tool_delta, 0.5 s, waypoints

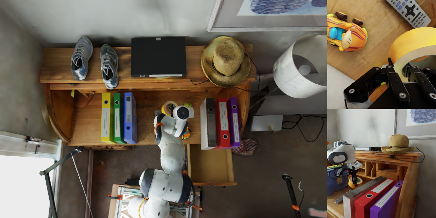R 86 1477 341, -5 98 21, -74 -18 65, 24. Camera 1794, 0 97 25, 100 0 0

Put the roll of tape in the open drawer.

R616315423489508502476
